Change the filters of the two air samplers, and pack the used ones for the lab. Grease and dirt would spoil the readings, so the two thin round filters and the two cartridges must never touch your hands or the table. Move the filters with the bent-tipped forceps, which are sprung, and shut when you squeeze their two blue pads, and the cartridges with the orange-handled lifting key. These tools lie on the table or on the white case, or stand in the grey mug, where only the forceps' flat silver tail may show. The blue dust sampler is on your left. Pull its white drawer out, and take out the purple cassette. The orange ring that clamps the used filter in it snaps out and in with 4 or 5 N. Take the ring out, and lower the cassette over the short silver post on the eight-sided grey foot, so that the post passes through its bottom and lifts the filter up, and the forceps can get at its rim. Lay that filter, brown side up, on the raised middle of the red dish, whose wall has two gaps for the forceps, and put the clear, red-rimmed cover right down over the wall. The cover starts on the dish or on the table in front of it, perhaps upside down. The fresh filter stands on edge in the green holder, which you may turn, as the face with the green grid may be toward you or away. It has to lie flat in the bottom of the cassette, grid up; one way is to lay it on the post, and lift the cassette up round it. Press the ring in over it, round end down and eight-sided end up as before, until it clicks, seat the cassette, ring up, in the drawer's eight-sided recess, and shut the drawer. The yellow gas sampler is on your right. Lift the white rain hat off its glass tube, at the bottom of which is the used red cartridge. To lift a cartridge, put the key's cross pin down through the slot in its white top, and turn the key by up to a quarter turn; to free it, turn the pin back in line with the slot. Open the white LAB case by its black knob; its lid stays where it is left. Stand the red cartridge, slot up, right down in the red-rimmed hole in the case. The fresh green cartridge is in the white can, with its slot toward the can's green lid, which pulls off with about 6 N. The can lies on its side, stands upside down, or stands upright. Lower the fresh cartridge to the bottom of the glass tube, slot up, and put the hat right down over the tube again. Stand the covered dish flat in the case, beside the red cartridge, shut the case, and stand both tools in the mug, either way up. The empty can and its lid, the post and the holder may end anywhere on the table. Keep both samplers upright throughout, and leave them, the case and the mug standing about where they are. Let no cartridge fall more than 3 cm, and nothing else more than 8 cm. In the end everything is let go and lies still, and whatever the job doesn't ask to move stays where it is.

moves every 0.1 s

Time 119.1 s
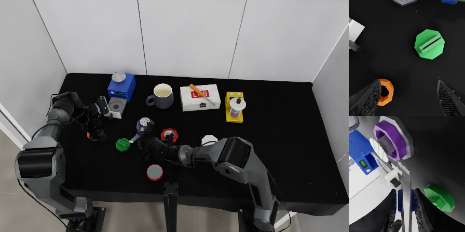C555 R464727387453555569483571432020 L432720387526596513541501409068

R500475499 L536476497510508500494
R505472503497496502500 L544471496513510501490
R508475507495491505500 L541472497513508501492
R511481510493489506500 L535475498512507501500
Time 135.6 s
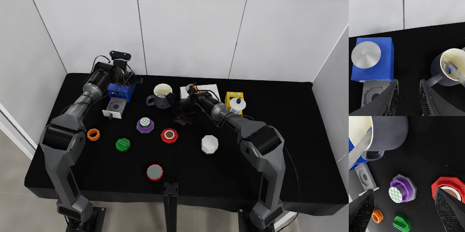C555 R494716407456580541560560447072 L457696435517578560597498475026

R485506495511479487509 L500501502
R485505495511479487506 L500501502
R485505496512479487509 L501502501
R485505496512479488506
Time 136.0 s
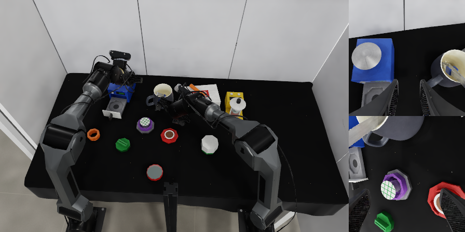C555 R489719405458581540579555472085 L457696435517577561597498475026

R485505496512479488509
R485505496511480488506
R485504496511480487508
R485505496511480487506
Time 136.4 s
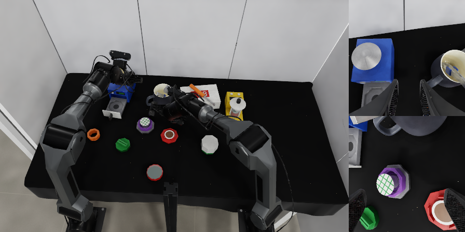C555 R484721405460582540589545496096 L457696435517577561597498475026

R485504495512479487505
R485505495512479487500
R485504496512479487500
R485504496511479488500
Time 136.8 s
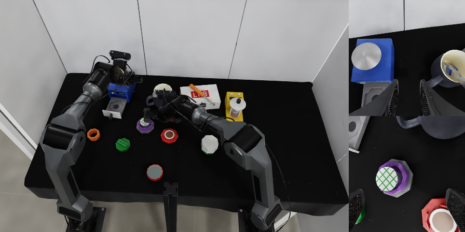C555 R480723404462583541592532521099 L457696435517577561597498475026

R485504496511479488500
R485504496511480488500
R486504496511481488500
R487503496510483490500
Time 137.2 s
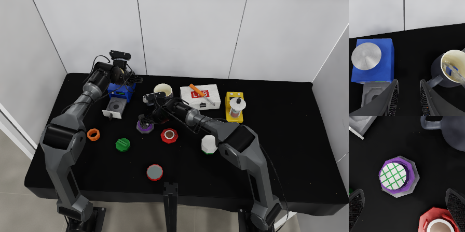C555 R476725403463584541589519541099 L457696435517577561597498475026

R489502497509485491500
R490501497508487492500
R490501497508487492500
R490501497507487492500
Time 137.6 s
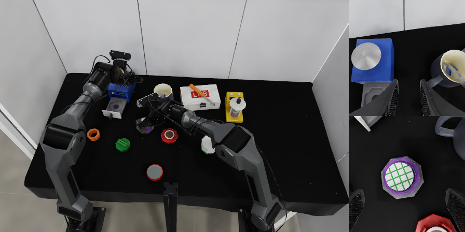C555 R473726402465584542582506557099 L457696435517577561597498475026

R491501497506490494500
R494500498504493497500
R496499498503496499500
R497498499
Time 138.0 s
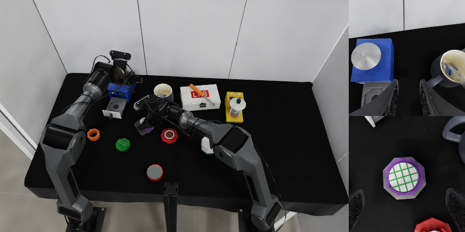C555 R472727402465584542578501562099 L457696435517577561597498475026

R497498499
R497498499
R497498499
R497498499
R497498499
